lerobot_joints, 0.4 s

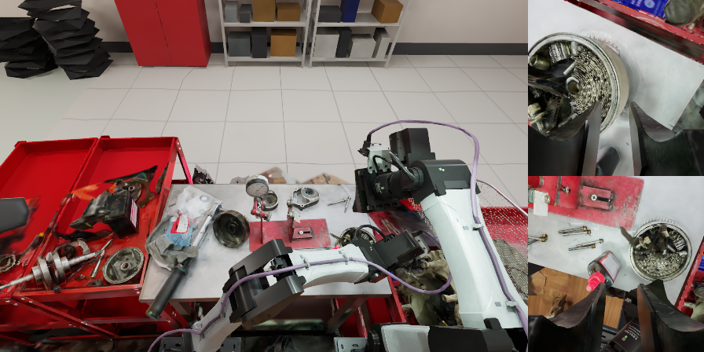R joints 3 78 91 -71 -12 -6, 284 -181 280, 50 24 -83, 25 -96 -13, 28. L joints -71 121 94 -22 -16 5, 223 -254 98, 47 -50 -72, -86 -43 -27, 25. Camera -93 64 829, 65 0 -76, 0 -100 0
{"right_j1.pos": 3.0, "right_j2.pos": 77.6, "right_j3.pos": 90.5, "right_j4.pos": -71.0, "right_j5.pos": -12.5, "right_j6.pos": -5.6, "right_grip.pos": 32, "left_j1.pos": -70.7, "left_j2.pos": 120.8, "left_j3.pos": 93.7, "left_j4.pos": -21.6, "left_j5.pos": -16.3, "left_j6.pos": 4.9, "left_grip.pos": 29}

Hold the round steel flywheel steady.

{"right_j1.pos": -3.0, "right_j2.pos": 86.0, "right_j3.pos": 86.6, "right_j4.pos": -67.8, "right_j5.pos": -16.7, "right_j6.pos": -11.5, "right_grip.pos": 33, "left_j1.pos": -69.8, "left_j2.pos": 123.9, "left_j3.pos": 93.0, "left_j4.pos": -17.5, "left_j5.pos": -15.6, "left_j6.pos": 5.5, "left_grip.pos": 29}
